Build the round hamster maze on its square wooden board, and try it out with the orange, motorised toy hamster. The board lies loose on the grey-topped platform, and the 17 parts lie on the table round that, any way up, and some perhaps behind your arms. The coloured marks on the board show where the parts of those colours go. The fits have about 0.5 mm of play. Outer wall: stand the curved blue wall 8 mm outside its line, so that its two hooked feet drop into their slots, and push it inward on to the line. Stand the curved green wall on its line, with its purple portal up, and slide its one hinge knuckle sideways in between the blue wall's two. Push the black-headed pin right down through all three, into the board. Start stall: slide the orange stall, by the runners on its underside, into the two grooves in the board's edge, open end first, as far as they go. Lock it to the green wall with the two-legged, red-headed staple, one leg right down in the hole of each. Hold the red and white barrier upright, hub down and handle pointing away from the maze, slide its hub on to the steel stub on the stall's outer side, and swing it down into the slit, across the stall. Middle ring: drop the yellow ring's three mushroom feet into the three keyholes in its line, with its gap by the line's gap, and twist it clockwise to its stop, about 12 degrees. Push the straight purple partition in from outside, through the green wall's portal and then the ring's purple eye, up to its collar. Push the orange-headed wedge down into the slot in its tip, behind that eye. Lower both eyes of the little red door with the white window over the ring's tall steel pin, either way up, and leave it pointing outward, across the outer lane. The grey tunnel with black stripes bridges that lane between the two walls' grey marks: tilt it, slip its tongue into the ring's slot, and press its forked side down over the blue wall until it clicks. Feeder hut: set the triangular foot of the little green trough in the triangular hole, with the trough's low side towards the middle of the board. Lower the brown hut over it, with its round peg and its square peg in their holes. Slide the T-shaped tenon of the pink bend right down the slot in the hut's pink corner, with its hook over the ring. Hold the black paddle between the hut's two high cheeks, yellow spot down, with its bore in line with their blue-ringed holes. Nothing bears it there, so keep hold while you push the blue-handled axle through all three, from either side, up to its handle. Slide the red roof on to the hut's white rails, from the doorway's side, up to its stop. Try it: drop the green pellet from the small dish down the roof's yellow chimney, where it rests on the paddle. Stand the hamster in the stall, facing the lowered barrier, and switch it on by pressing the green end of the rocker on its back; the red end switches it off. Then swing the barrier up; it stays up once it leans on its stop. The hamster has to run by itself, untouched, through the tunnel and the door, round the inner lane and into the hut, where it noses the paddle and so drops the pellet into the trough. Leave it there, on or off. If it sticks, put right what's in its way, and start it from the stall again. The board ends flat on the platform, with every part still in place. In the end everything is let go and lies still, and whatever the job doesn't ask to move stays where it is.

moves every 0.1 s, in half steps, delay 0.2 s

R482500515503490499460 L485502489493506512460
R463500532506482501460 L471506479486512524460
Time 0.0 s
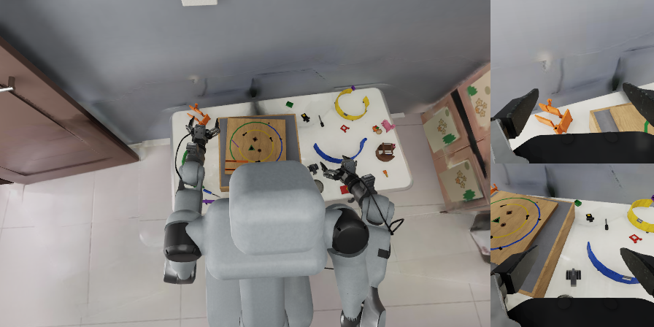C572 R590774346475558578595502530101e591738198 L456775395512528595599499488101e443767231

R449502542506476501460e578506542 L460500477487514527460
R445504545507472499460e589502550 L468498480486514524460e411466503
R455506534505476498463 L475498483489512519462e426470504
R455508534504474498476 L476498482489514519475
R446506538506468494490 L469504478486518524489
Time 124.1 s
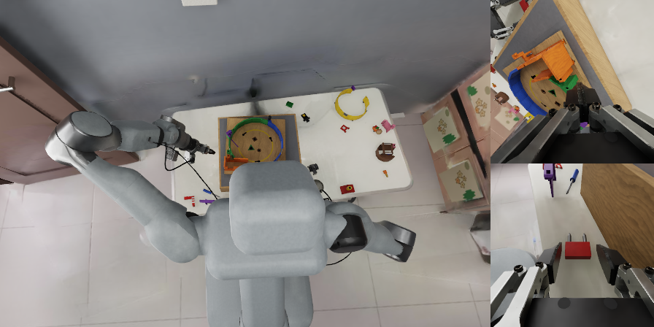C572 R501831310418554520522497598048e631744254 L467791353551586509420542542000e402648309

R500498500502500501460
R500498500500500500463
R500498500499500502469
R500498500499500502469
R500500500500500500469
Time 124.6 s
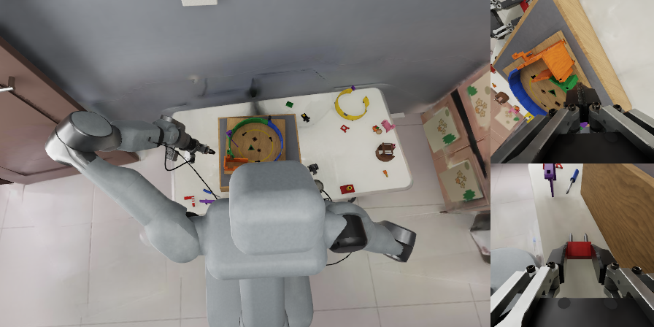C572 R501831310418554520522496598032e631744254 L467791353551586509420542542000e402648309

hold
hold
R499480502505496498490
R498460503511492497490
R494452506520486493490
R490456510528480491490
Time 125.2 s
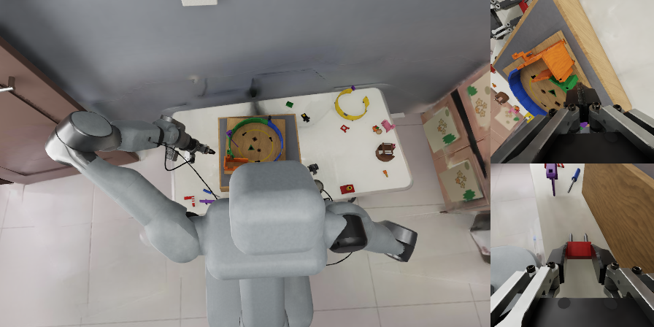C572 R502830309419555519519495598032e632743255 L467791353551586509420542542000e402648309

R488454509529478493490
R489454507527478492490
R489458507528478491490
R487458507527476492490
R488458505526476491490
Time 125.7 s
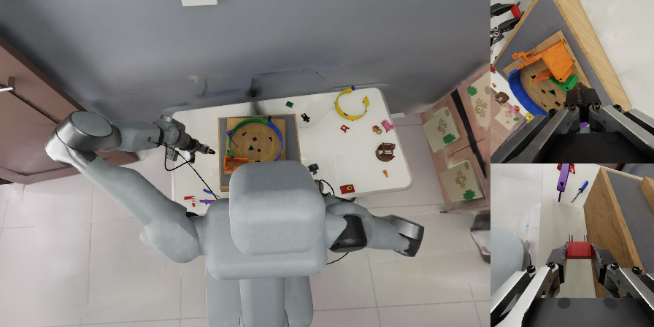C572 R502821311421559519500470595032e636739260 L467791353551586509420542542000e402648309

R490458510528476491490
R488456509527476492490e510486535
R489460507526476491490e509486537
R490460506526474491490
R487456507527474492490
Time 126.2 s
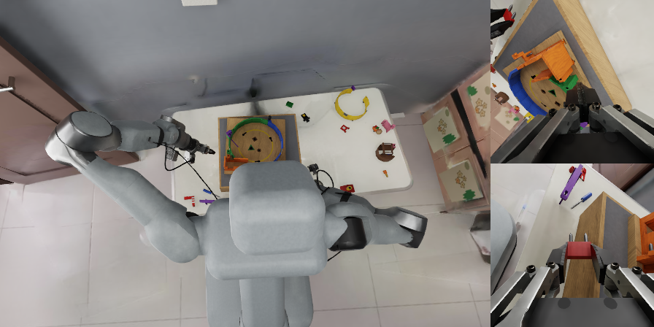C572 R501813313424562517476449583032e638736266 L467791353551586509420542542000e402648309

R489458507527474492490
R488458505525472493490
R489460507525472493490
R490460510527474492490
R488458509526474491490
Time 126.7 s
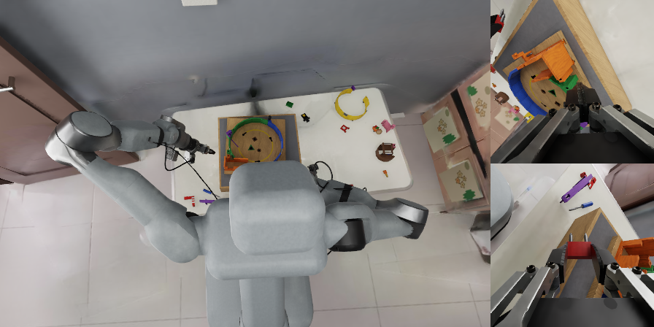C572 R500806314426566514454435560032e639734274 L467791353551586509420542542000e402648309

R487458507525472493490
R485458510526472494490
R488464509525472493490
R484462512525472493490
R486464517525472493490
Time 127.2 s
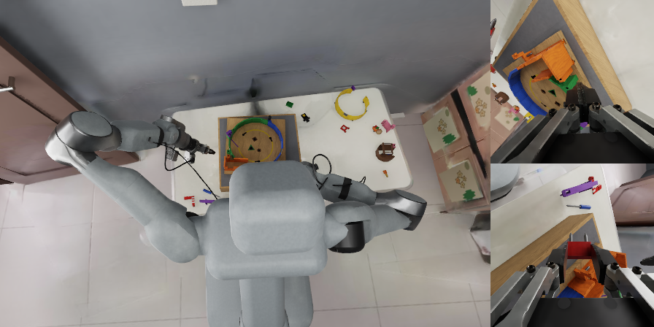C572 R500798317429569512436429531032e638734281 L467791353551586509420542542000e402648309

R482464515524470495490e487498548
R486470517525470493490e486496549
R485472519525470493490
R484470521523470492490
R484476523523470492490
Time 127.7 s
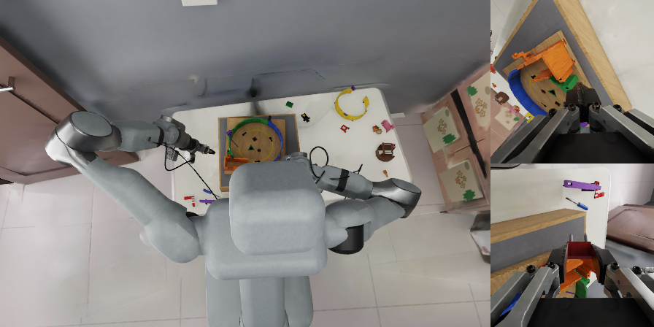C572 R498791322431572509427431498032e634734291 L467791353551586509420542542000e402648309

R485480526525472493490
R484486528523472492490
R482488529522470494490
R484492532522470494490e480474560
R484496528520470493490e482464564
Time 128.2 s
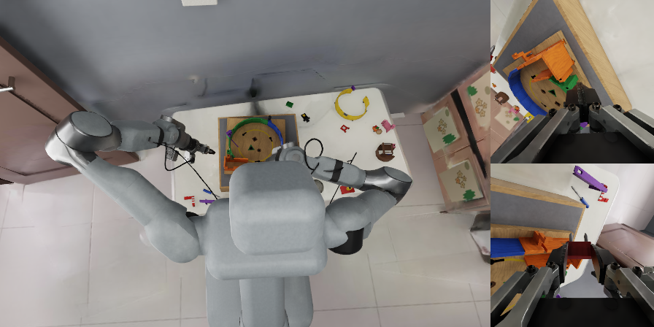C572 R495787329435576507428441465032e628734303 L467791353551586509420542542000e402648309

R485498531521468491490
R483498530521468491490
R484498532522470494490e477460556
R483498530520470493490e482438564
R489502531521468491490
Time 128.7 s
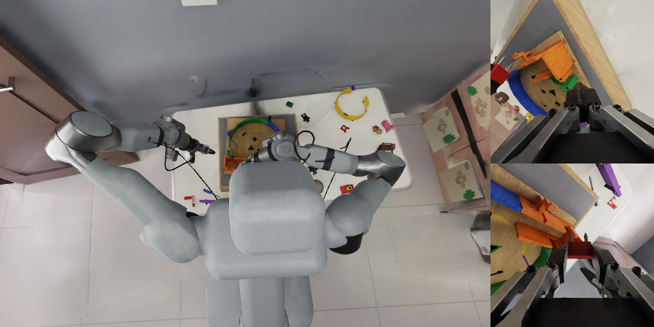C572 R491786337438579504438455435032e623728316 L467791353551586509420542542000e402648309

R485500531520468493490
R489502531518468492490e472404567
R488502534521468491490e466406561
R492502535521468491490
R490502526518468492490
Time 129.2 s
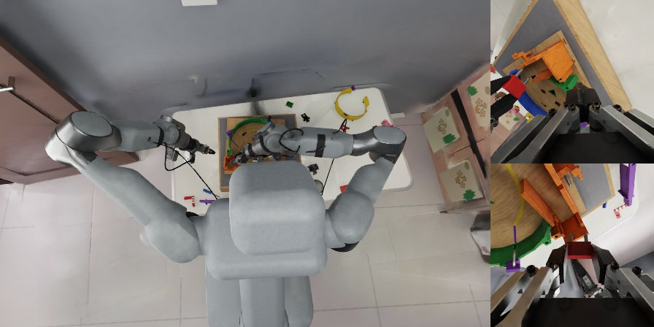C572 R487786345442581501459472414032e617709331 L467791353551586509420542542000e402648309

R489504531517468491490e460430537
R487502532518468492490e453422538
R497502526512482495490
R497506517510482494490
R494510515512476495490e460440521
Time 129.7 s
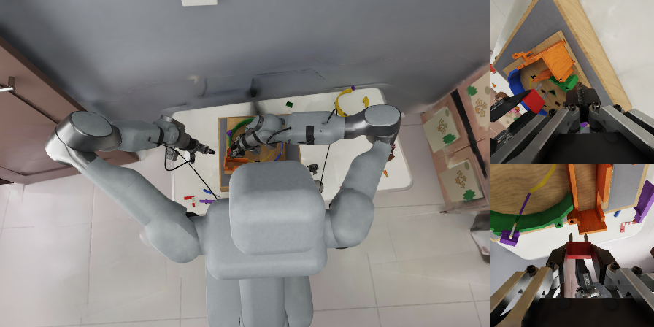C572 R484786353446584499483489402032e607693341 L467791353551586509420542542000e402648309

R492504514509482496490e459430520
R506510515507490495490
R503514506504492498490
R503516499502494497490e472464509
R500514500e467456509
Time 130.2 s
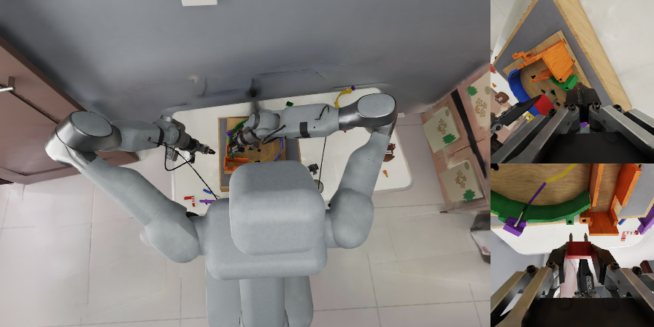C572 R482788357448586498497497400032e600682344 L467791353551586509420542542000e402648309

R502514504504494498490
R502516504504494498490
R501510498
R499502497e487486502
Re490486501
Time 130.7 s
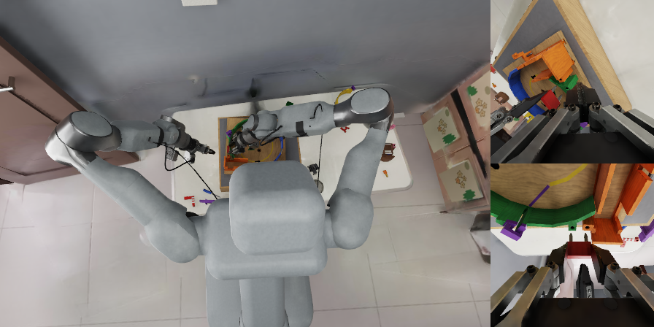C572 R482791358449586498502499400032e596677346 L467791353551586509420542542000e402648309

hold
hold
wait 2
Re483474502
Re473458503
R502500504
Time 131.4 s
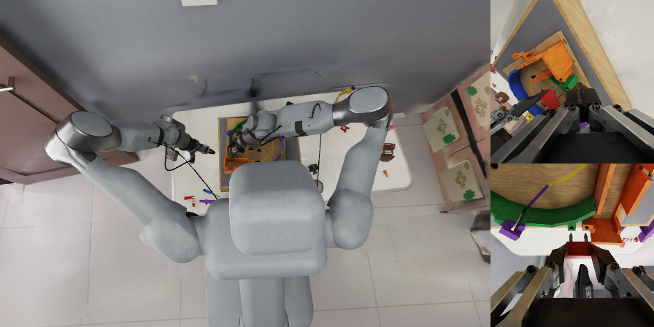C572 R482791357449586498502498400032e594675346 L467791353551586509420542542000e402648309

R505502503
hold
hold
hold
R498504499
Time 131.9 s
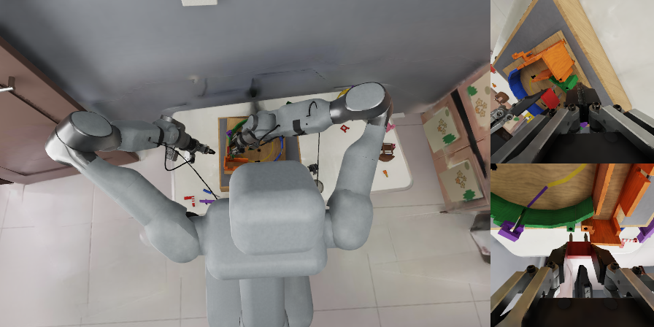C572 R482791358450586498502499400032e591670346 L467791353551586509420542542000e402648309

R498510496501500503490
R498510496
R500512496
R500508500
R502510501
R500508500
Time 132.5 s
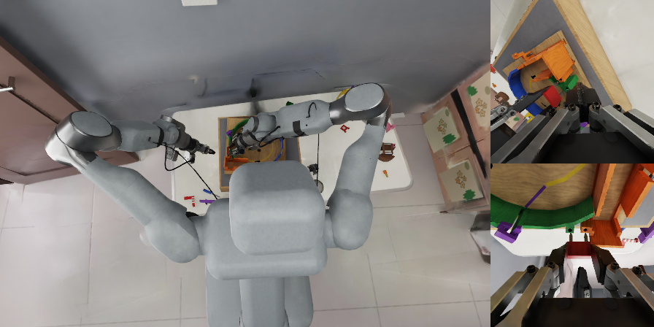C572 R482793357449586498502499400032e591672347 L467791353551586509420542542000e402648309

R500506500
R500506500
R500506500
R500506500
R499506502
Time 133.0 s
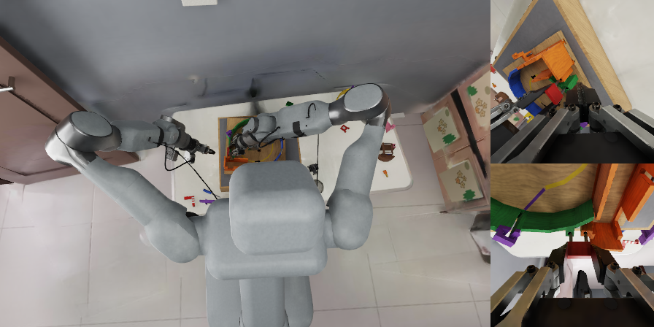C572 R482794357449586498502499400032e591673347 L467791353551586509420542542000e402648309

R500512500
R500516500
R501516498
R502516501
R503514499
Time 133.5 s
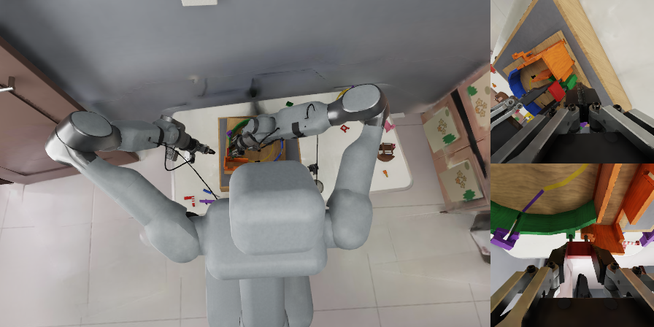C572 R482796357448586498502499400032e591674347 L467791353551586509420542542000e402648309

R503510499
R503508499
R503510499
R503510499
R503508499
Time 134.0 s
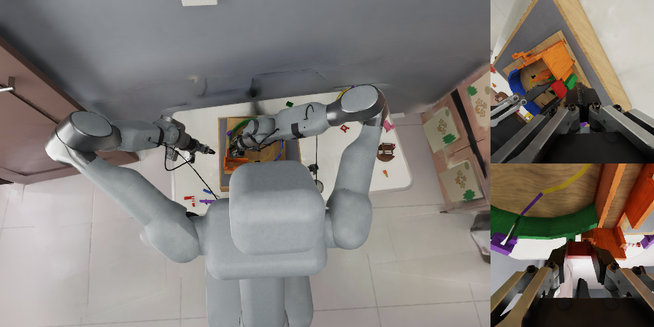C572 R482798357448586498502499400032e590675347 L467791353551586509420542542000e402648309

R503506499
R504506498
R504506498
R504504498
R503504499
R503504499
R504504498
R504504498
R503504499
R503504499
R504504498
R504504498
R503504499
R503504499
R504504498
R504504498
R503504499
R503504499
R504504498
R504504498
R503504499
R503504499
R504504498
R504504498
R504504498
R503504499
R503504499
R504504498499500497517
R504504498499500497517
R501504498500500500514
R497500501499500502505
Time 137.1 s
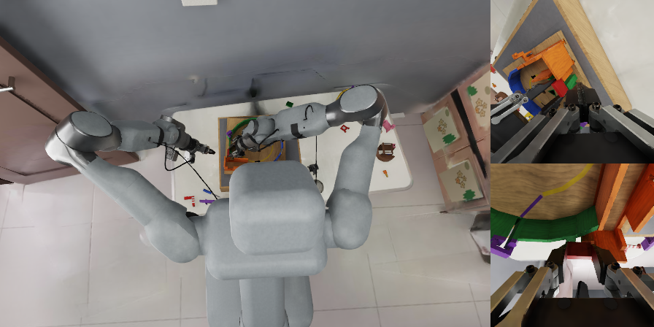C572 R482799357449586498502499400038e590676348 L467791353551586509420542542000e402648309

hold
hold
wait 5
R504490500 L494508490496496502500
R509482500 L488514480493494505500
R516468500 L482520467488492509529
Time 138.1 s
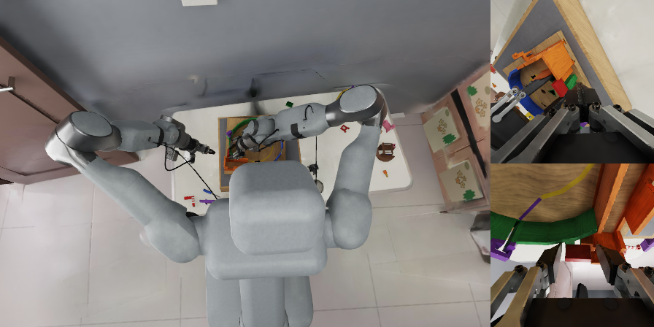C572 R482800357449586498502499400047e590675347 L467791353550586510420542542000e402648309

R522460498 L480524461486490513529
R525458500497504505500 L479526456485490514523
R527460501491508511500 L478526453485490514507
R534466505484514516500 L475528451485490514500
R535472511480518519500 L474530449485490514500
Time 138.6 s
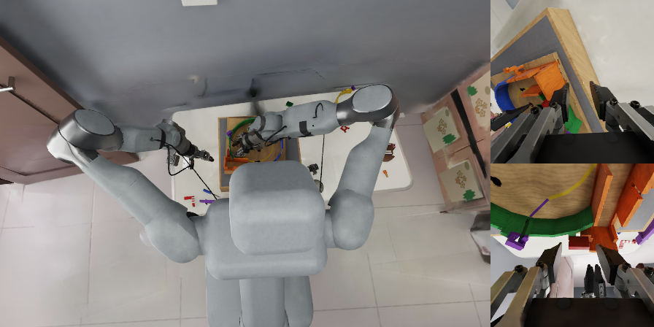C572 R487791358446584497500497400047e598671344 L462796345541591504412538530028e404647310

R539476513478520519500 L474530449484488516500
R539476513478520519500 L477528448484488516500e522500522
R540476515476518518500 L476528450487490515500
R538476514476518518500 L473530450487490515500
R540478518476518518500 L474530449486488517500
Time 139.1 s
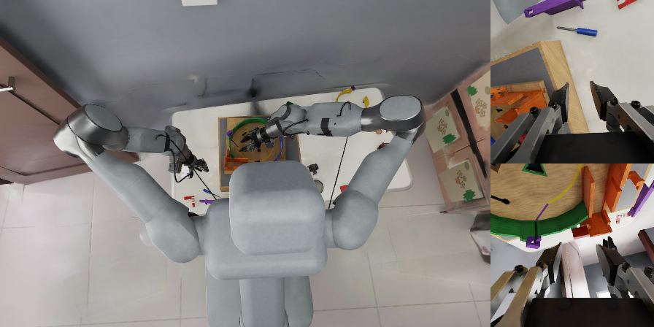C572 R496783359431572491487476404047e615673335 L455803334528596496405528515028e407647314

R540478514474516517500 L475530451487488518500
R542478519472516517500 L476530450488488516500
R539476520472514517500 L475530447488488516500
R541480521473514515500 L474530449488488516500
R542480519473514515500 L476530452488488516500
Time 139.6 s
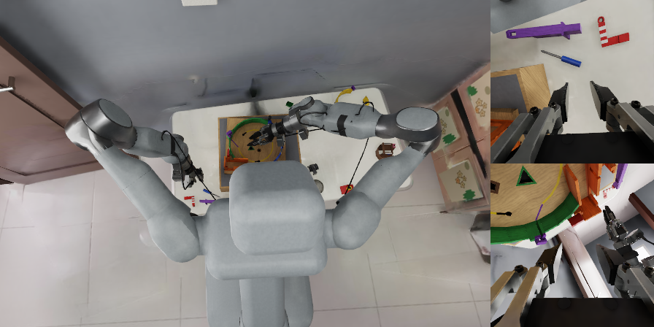C572 R505776362418556486481450415047e626677328 L448811323513598489401514501028e411650319

R543478517471512516500 L476530452489488519500
R539482517472510514500 L479528456490490517500
R524492514483506509500 L492518470492494509500
R522494510487506507500 L494516478496496507500
R521488507483504509500 L491518483498496508500e500522509
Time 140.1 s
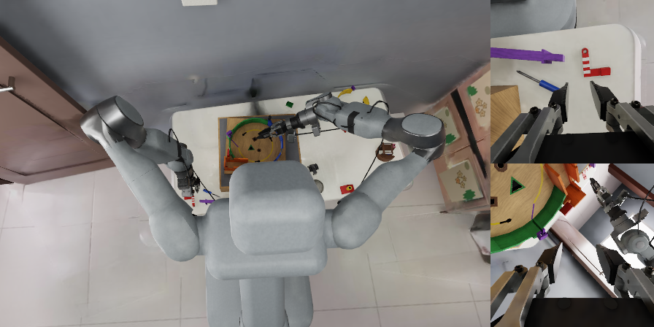C572 R514769365410540482482429432047e630681324 L441818312500598481401498489028e415656325

R522490510484504507500 L492516482496496507500e500522509
R517496510486504504500 L496514486497496505500
R510498503492502502500 L497508494
R508498502494502503500 L500508496499498502500
R508494502491502504500 L499510497
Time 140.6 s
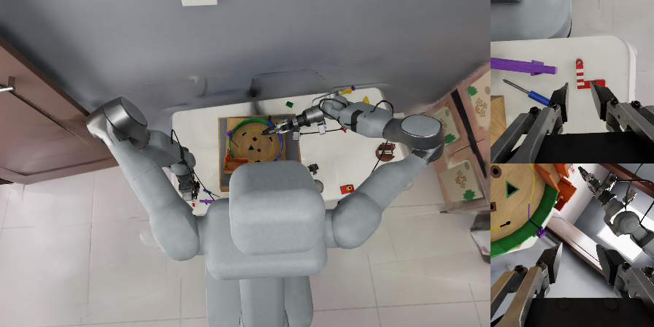C572 R518766366407532481485420442047e630683324 L439821308495597478401492486028e415660327

R509496505490502506500 L499512497
R509496505490502506500 L499512497
R510496503489502503500 L500512496499500502500
R505496503493500501500 L501508498
L502504501
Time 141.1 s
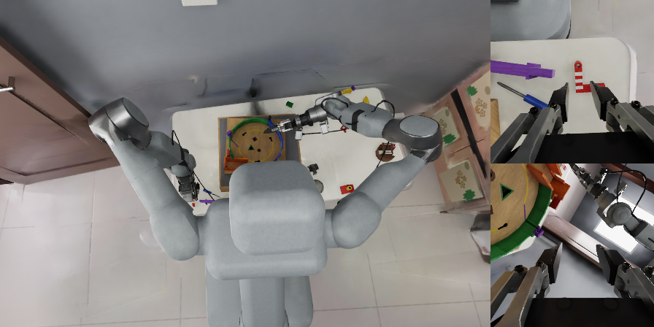C572 R520764367405526480488415449047e630684324 L439824307494597477402491485028e416662328

hold
hold
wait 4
L498506499
L499512497498502499500
L499510497
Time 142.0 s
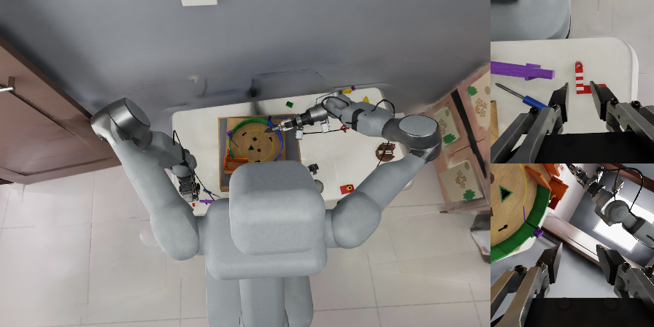C572 R520764367405525479488414451047e630684324 L439825307494597477402490485028e416664329

L499510497
L498512496498502499500
L499512497
L499512497
L500514496
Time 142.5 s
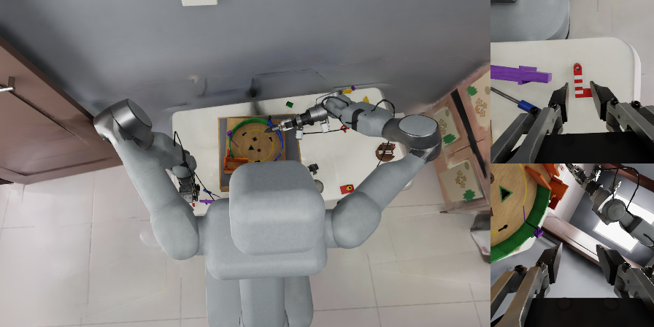C572 R520764367405525479488414451047e630684324 L438827306494597476401490486028e416667330

L499512497
L501512498
L501514498
L500512496
L501508498
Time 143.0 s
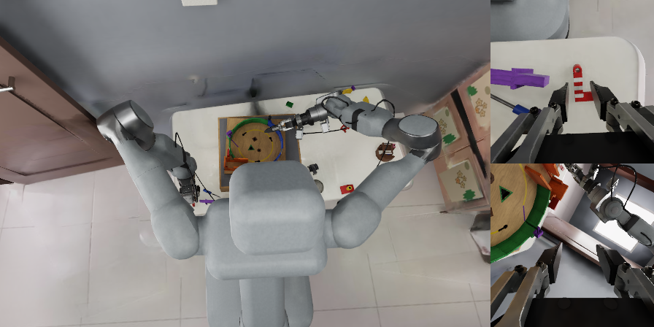C572 R520764367405525479488414451047e630684324 L438830305494597476401490486028e416669330

L502506501
L502506501
L500508500
L500500500
hold
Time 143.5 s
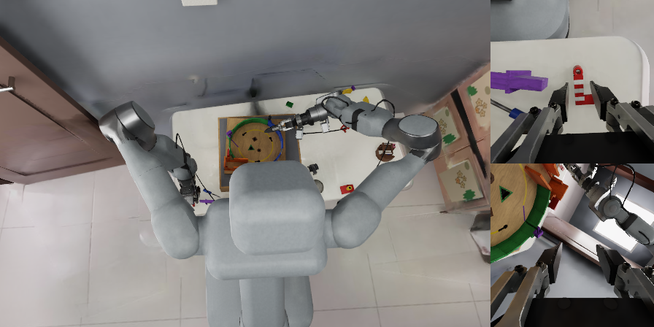C572 R520764367405525479488414451047e630684324 L438832305494597475401490486028e417671331

L500498500
L500496500
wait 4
L498500499500500500472
L498500499500500500472
L498500499500500500482
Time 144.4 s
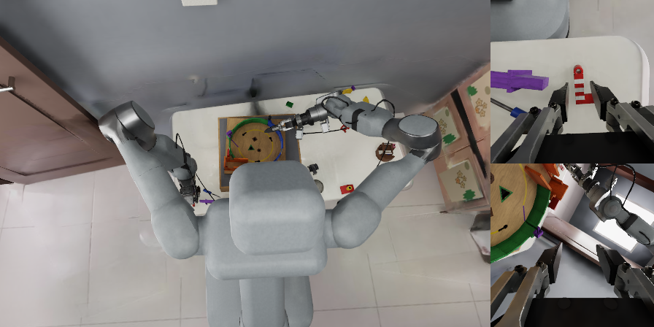C572 R520764367405525479488414451047e630684324 L438832305494597476401491486023e417671331

L500500500500500500489
L500500500500500500489
L500500500500500500489
R498502499 L502476504500502500490
R497502498 L505454507503506499490
R494502499502500501478 L512440519507512499490
R494502499502500501478 L518434522508516498490
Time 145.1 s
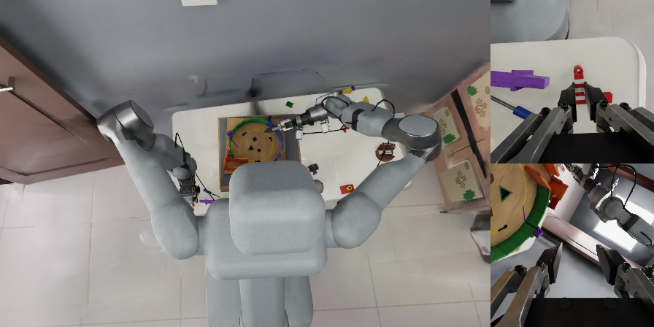C572 R520764367405525479488414451047e630684325 L438829305494597476401491487012e417668330

R495502497500500500485 L519436522509518496490
R494500499 L519436522510518499490
R494500499 L519436522510518499490
R494502499 L522436526510518499490
R494502499 L521434523510516499490
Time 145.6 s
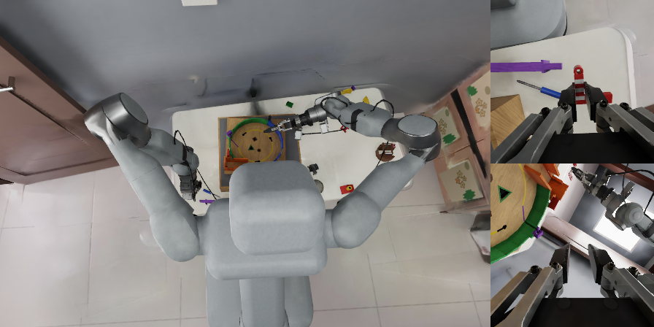C572 R519765367405525480488414451026e629685325 L442813311493599485400493501012e419652325

R494502499 L523432524513518498490
R492500498 L523434524513518498490
R492500498 L526436524510518499490
R492500498 L528436527512516500490
R492502498 L532436529513516498490
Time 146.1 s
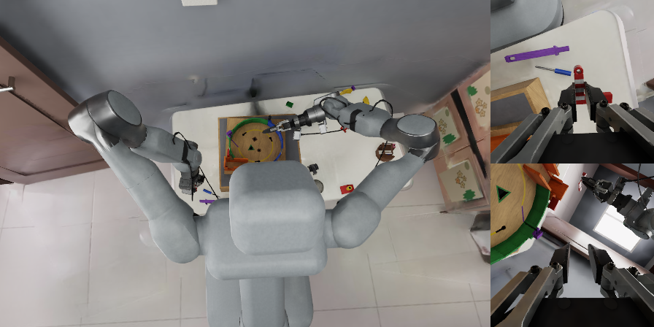C572 R518765367405525479488414451026e629685325 L447797317493600496401494516012e421636317

R494502499 L521462516507510499490e521462475
R494502499 L525466521509510500490e526468483
R493500501 L535456527512514500490
R491500500 L543446534513516498490
R492502498 L547454536512516500490
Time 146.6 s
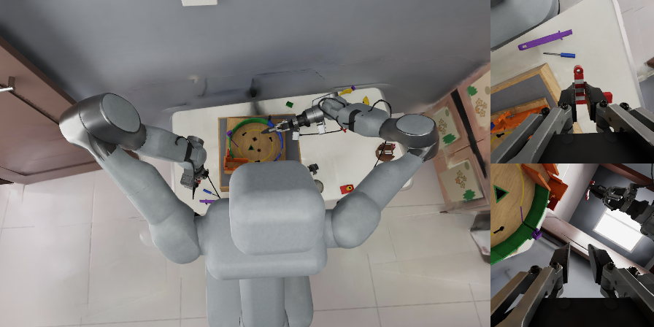C572 R517765366405525479488414451026e628685326 L454785323494600506404493526012e426625309

R492502498 L551462540513516501490
R492502498 L554464539514516499490
R494500499 L536478522508510498490
R494500499 L537488523507510499490e501506507
R494500499 L550490533512512500490e504512521
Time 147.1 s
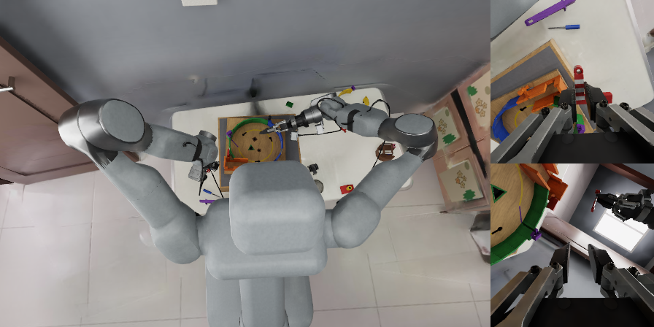C572 R515766366405525479488414451026e628685326 L465775332496598517408490537012e432618304

R492502498 L565490539514514499490
R492502498 L565494539514514499490
R492502498 L566496537513516498490e514520533
R494500499 L566496537513516498490e503528536
R496500500 L545498523508508498490
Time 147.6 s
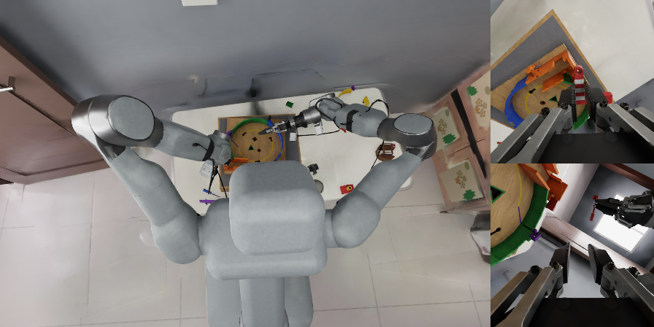C572 R514766366405525479488414451026e628686327 L478773341499596529413485546012e436620309

R496500500 L544500520510508499490
R494500499 L555498529514512499490e511528534
R494500499 L566498533515516497490e505536540
R494502499 L567502528514514496490
R494502499 L560506525513512498490
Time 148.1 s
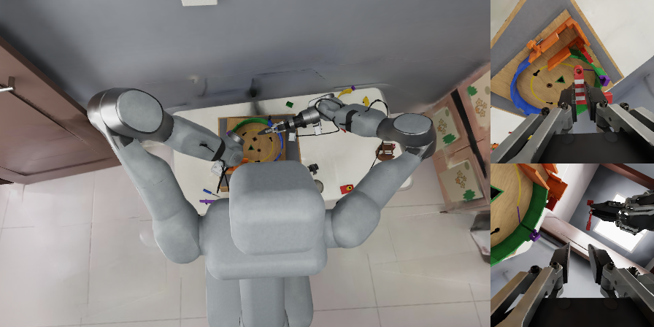C572 R513766366405525479488414451026e627686327 L491772349503592539418480553012e438625316

R494500499 L549506519512512500490e504542537
R496500500 L540504515510510499490e485548535
L534506505504504498490
R497500501 L527502506504504498490
R497500501 L524500507504504498490e485532519
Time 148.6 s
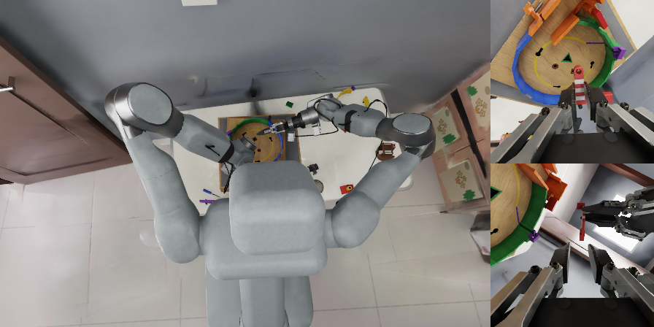C572 R512767365405525479488414451026e627686327 L503773355509587548423475559012e440634324

R496500500 L518500505503502499490e475540520
L519502504501502498490
L519500504503504499490
L516500504e488528514
R497500501 L516500504503502499490e482536515
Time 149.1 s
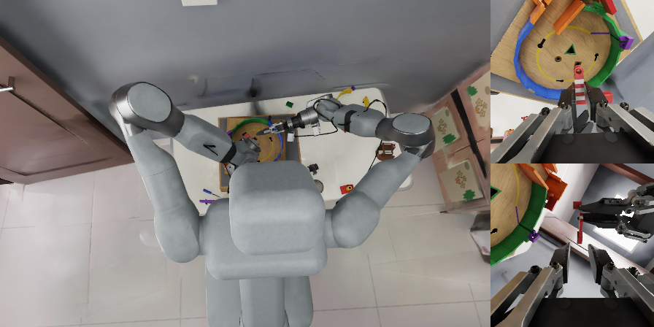C572 R512767365405525479488414451026e627686327 L507773356511586551424474560012e438640328

L515500502
L509500500
Le495510504
Le495510504
hold
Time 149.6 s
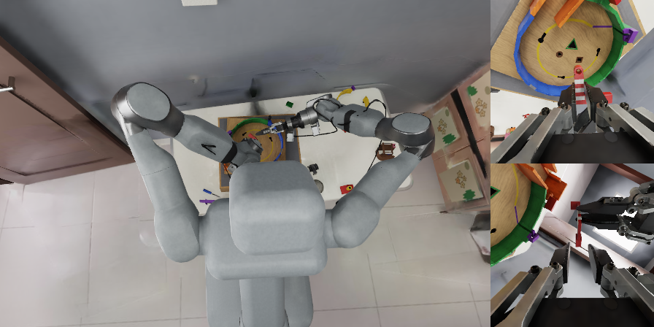C572 R511767365405525479488414451026e627686327 L510773357512585552425474561012e436644330

hold
hold
R494502499
R488504498499500502500
R483504493
R485504494
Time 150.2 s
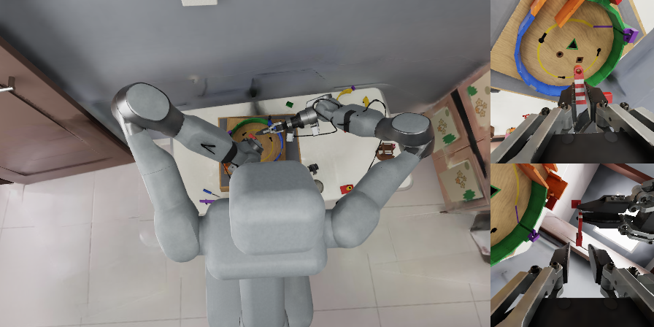C572 R511767365405525480488414451026e626686328 L510773357512585552425474561012e436645330

R484504496
R482504495
R483504493
R491500495
R491500495
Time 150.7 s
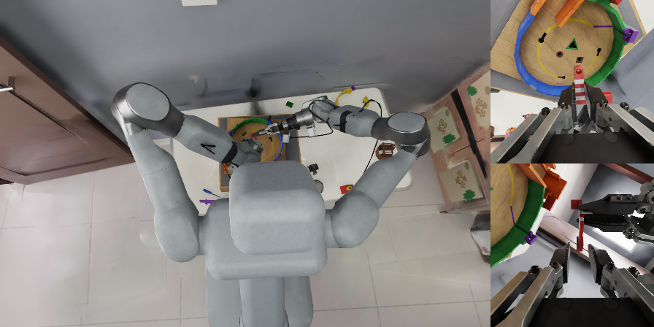C572 R507768365405524480488414451026e625688329 L510773357512585552425474561012e436645330

R489502496
R487502495
R490502494
R493500496499500502474
R498500496499500502474
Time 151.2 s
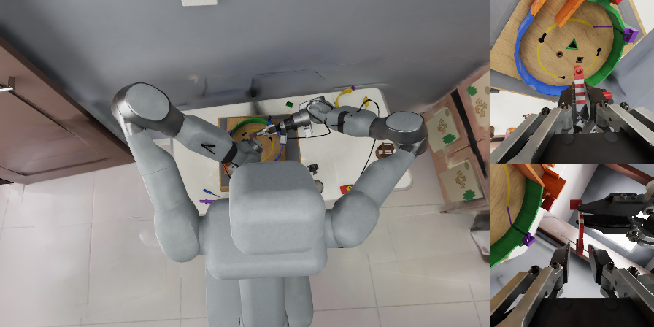C572 R504769364405524480488414451026e624688330 L510773357512585552425474561012e436645330

R499500497500500500484
R501500498500498500492
R501500498500498500492
R501500498500500500492
hold
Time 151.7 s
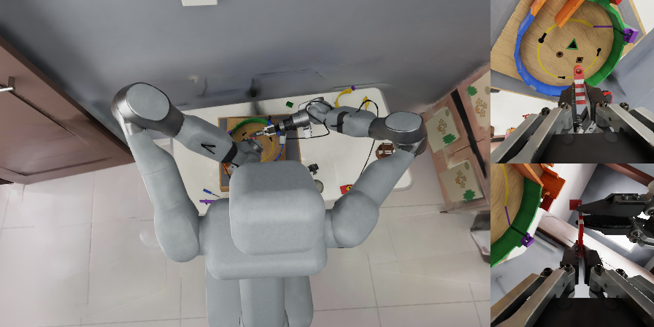C572 R504769364405524479489414451008e624689330 L510773357512585552425474561011e436645330

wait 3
L500500500502500501514
L498500499502500501510
L500500500500500500508
hold
hold
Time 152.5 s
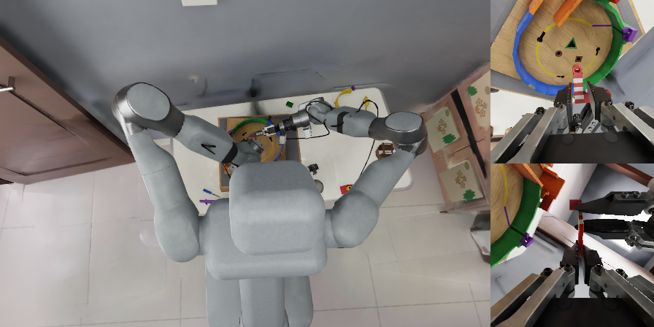C572 R503769363405524480489414451008e624688330 L510772357512584553425473560020e436645330

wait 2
L496488491
L495476484
L495468481
L495466481e472494484
L497480489e477504492
L504494493
